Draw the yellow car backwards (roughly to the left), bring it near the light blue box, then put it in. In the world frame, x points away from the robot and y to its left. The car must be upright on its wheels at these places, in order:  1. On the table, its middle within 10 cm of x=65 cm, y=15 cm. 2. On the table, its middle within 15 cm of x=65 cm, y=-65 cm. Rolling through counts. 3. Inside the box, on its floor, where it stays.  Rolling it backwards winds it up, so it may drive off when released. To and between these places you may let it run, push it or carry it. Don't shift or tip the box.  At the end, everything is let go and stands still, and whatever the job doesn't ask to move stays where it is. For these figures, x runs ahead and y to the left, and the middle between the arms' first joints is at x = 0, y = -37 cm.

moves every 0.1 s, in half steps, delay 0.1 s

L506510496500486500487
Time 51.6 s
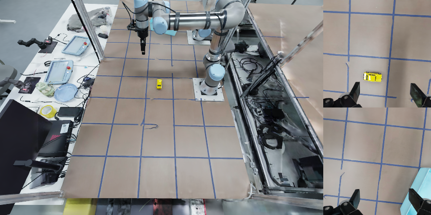C561 R481662595490600498488501599087 L473671465497600495496505600087

L512520493502474501487
L529548485502452501487
L543570476504434502490
L562600468504414502500
L577624460504398502500
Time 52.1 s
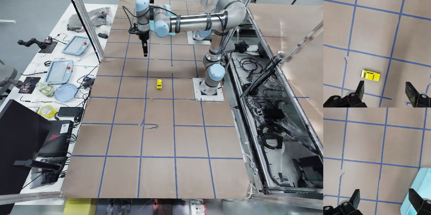C561 R481662595490600498488501599087 L476676463498600495479504598074

L586642455504386502500
L592654453505378503500
L591662455505374503500
L588666456505374503500
L580672459506380501500
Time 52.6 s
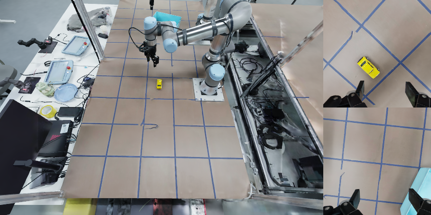C561 R481662595490600498488501599087 L489698457500600497428502569074

L574674462504386500500
L559666471504400500500
L546658478504412502500
L531630486502436501500
L520602492502456501500
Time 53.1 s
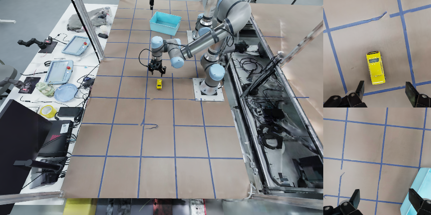C561 R481662595490600498488501599087 L498723451500600499402500520074

L512568495502474501500
L508540497500486500500
L504522500500494500500
L503510499
L500506500
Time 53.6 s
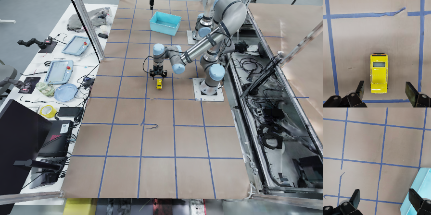C561 R481662595490600498488501599087 L500733451500600500400500505074

hold
L504518500
L511534501
L515562501
L518584500
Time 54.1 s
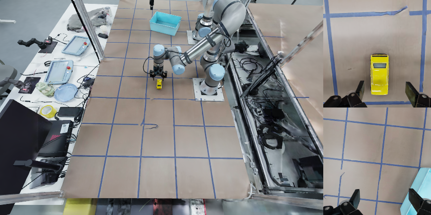C561 R481662595490600498488501599087 L501735451500600500400500505074

L513584500
L510580498
L505562498
L503548499
L501530498
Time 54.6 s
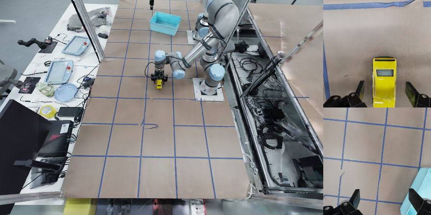C561 R481662595490600498488501599087 L503747451500600500400500505074

L500518500
L500508500500502500460
L500502500500502500460
L500500500500502500460
hold
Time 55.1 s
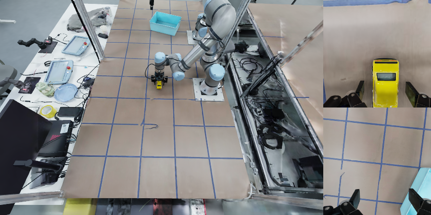C561 R481662595490600498488501599087 L503750451500600500400500505068

L500500500500500500460
L500500500500500500460
L500500500500500500460
L500500500500500500460
L499500493500506500460
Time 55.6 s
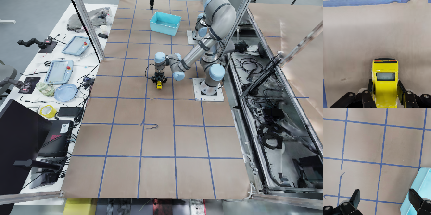C561 R481662595490600498488501599087 L503750451500600500400500506044

L500500487500514500490
L494500471500530500490
L492500456500544500490
L483500434500562500490
L473498418500574500490
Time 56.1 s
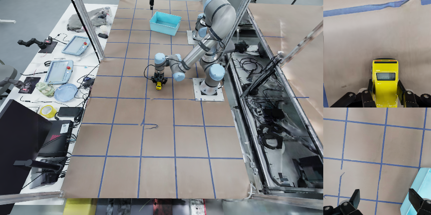C561 R481662595490600498488501599087 L502750448500600500401500517044

L459498402500580500490
L446498391500584500490
L432500389500578500490
L421500388500574500490
L413500391500562500490
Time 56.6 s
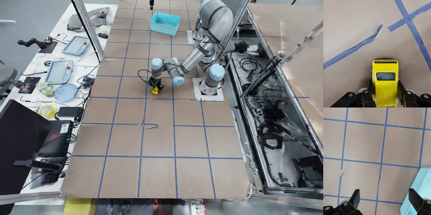C561 R481662595490600498488501599087 L496750433500600499416500554043

L407500395500554500490
L400500398500542500490
L396500403500534500490
L392500405500526500490
L391500409500518500490
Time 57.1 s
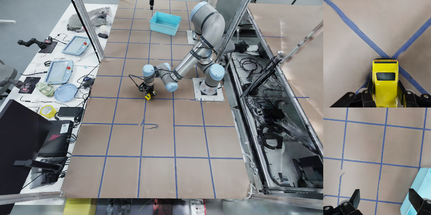C561 R481662595490600498488501599087 L482750418500600499434500575043

L393500413500512500490
L397500419501508498490
L410500429
L421502439
L440504453
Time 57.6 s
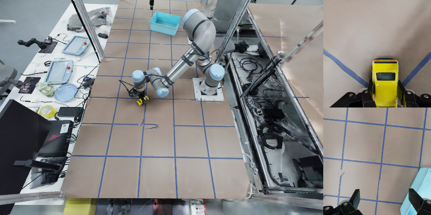C561 R481662595490600498488501599087 L466749405500600499439501579043

L455504465
L471504477
L483504485
L490504493
L497504496
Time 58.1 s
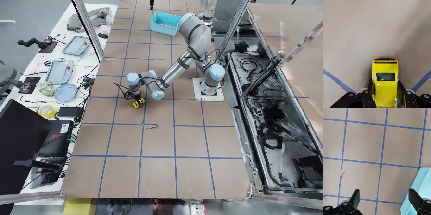C561 R481662595490600498488501599087 L460750400500600500439501579043

hold
hold
hold
hold
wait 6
R497506514500496500487 L501488503
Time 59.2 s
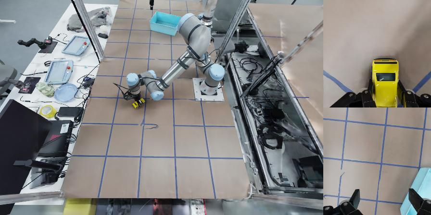C561 R481662595490600498488501599087 L459750400500600500439501579043

R494514530501490498487 L501472507
R487528563502482496487 L501448545
R483542590502476496490 L499426580
R478554614503468495500 L498430632
R475560628503464495500 L501442672
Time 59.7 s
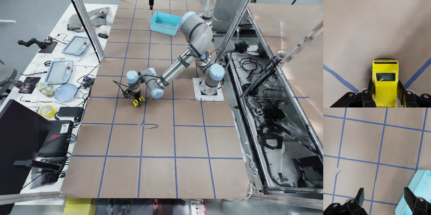C561 R480665601492600498482501598074 L460745404501600500439501579043

R476562637503458493500 L504462702
R475564639503456493500 L504478720
R476566642503454493500 L505486727
R475566643503454493500 L505492732
R475566643503456493500 L506494734
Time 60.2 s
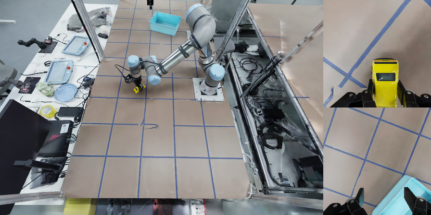C561 R476674621495600498462500592074 L460740434501600500439501579043

R475566643503458493500 L505496736
R475566643503464493500 L505496736
R475566643503468495500 L505496736
R477556625502478496500 L505500736
R481546604501484498500 L505500736
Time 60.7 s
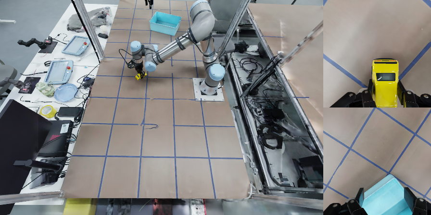C561 R472684642499600499444500583074 L460739469501600500439501579043

R487530572501490498500 L505500736
R492518545 L505500736
R494510526 L507500737
R496504513 L507500737
R498502508 L507500737
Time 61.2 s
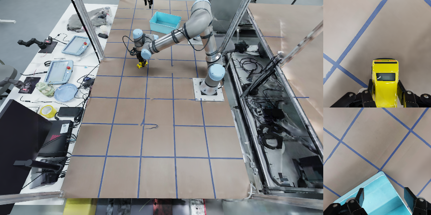C561 R470688653500600499439501579074 L461739504501600500439501579043

R498500504 L507500737
L507500737
L507500737
L506500739
L507500737
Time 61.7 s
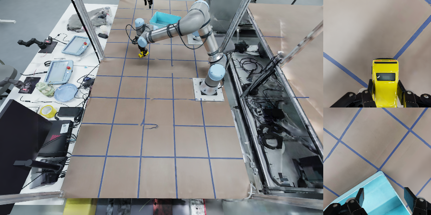C561 R470688654500600500439500579074 L462739540501600500439501579043

L506508734
L507514728
L505530696
L505542663
L506550616
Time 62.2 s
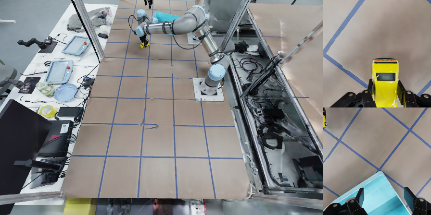C561 R470688654500600500439500579074 L462741573501600500439501579043

L504552578
L503546548
L502540528
L501526516
L500516509
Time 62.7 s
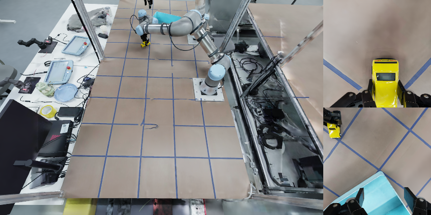C561 R470688653500600500439500579074 L463748585501600500439501579043

L500508504
L499504502
hold
hold
hold
L499500502501500503531
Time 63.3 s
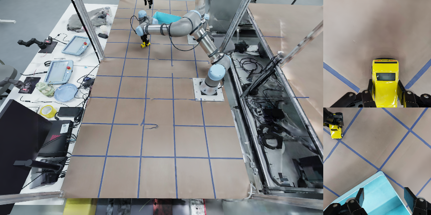C561 R470688653500600500439500579074 L463750586501600500439501579043

L500500500502500501531
L500500500500500500531
L501498498500500500531
L500480500500500500527
L500462500500500500513
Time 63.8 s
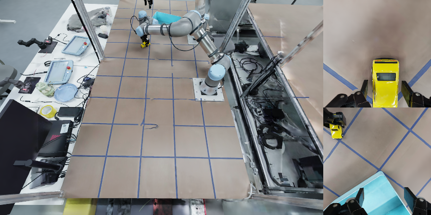C561 R470688653500600500439500579074 L463750586500600500439500579068

L502416496
L501372494
R498508486 L512352452
R497514470 L521344410
R492530429 L534370356
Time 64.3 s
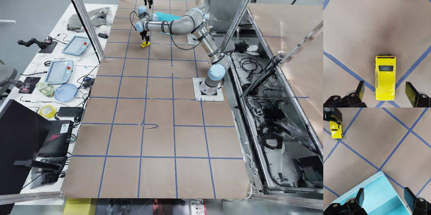C561 R470689653500600500439500579074 L463738584500600500439500579074

R488544392 L544400317
R482560354 L552426292
R480572326 L557442278
R480580308 L559450273
R478584298 L560454271
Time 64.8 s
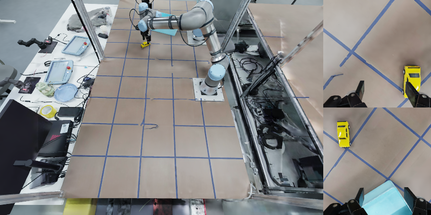C561 R468695636500600500439500579074 L469722558500600500439500579074

R480590294 L557458277
R478594294 L556460285
R481608302 L546468322
R482622309 L539474356
R486638337 L526482406
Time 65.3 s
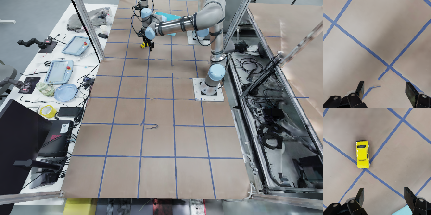C561 R465709606500600500439500579074 L477716525500600500439500579074

R488650365 L516488443
R493636405 L508494470
R495618437 L503496486
R497582465 L501498494
R500552482
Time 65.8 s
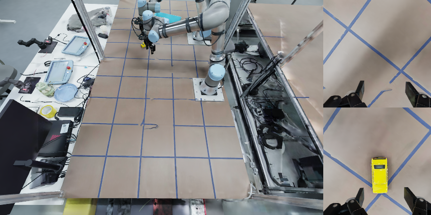C561 R463728588500600500439500579074 L480715516500600500439500579074

R500530491
R500516496
R502508496
R501504498
hold
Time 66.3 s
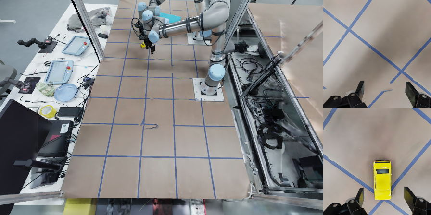C561 R463733586500600500439500579074 L480714516500600500439500579074

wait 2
R500518500
R499534502
R501562503
R500584504502498501500
R500584504
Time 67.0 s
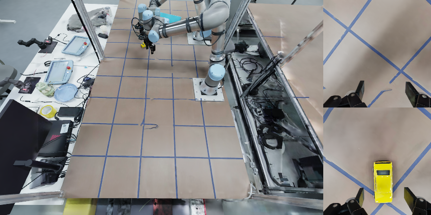C561 R463737586500600500439500579074 L480714516500600500439500579074

R500578504
R499562502
R499546502
R500530500
R500518500
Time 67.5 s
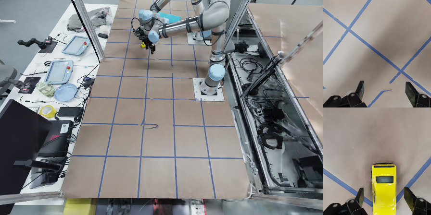C561 R463748586500600500438500579074 L480714516500600500439500579074

R500508500500500500460
R500504500500500500460
R500500500498500499460
hold
R500498500500500500460
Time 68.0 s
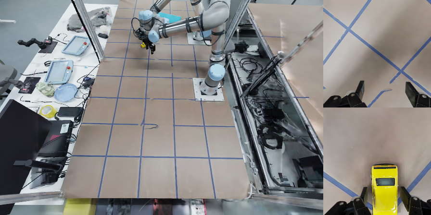C561 R463750586500600500438500579055 L480714516500600500439500579074

R499498502500500500460
R499498502500500500460
R499498502500500500460
R499498502500500500460
hold
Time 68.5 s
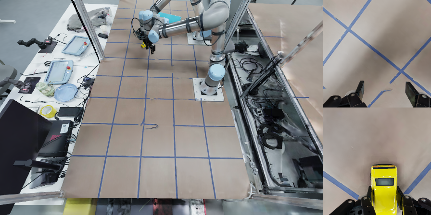C561 R463750586500600500438500579044 L480715516500600500439500579074

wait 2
R497482501
R498468499
R501428503
R505394504
R516356521
R528330538
R549330573
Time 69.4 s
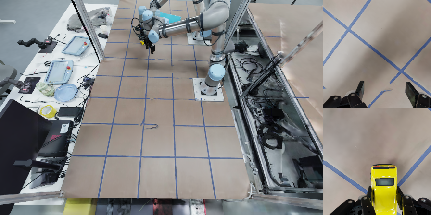C561 R463738588500600500438500579044 L480715516500600500439500579074

R569340600
R589376632
R607412654
R616448668
R624474676
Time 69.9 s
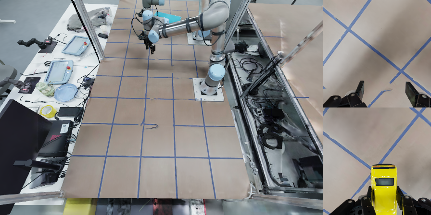C561 R473716604500600500438500579044 L480715516500600500439500579074

R626490679
R627500682
R626504684
R626508684
R626508684
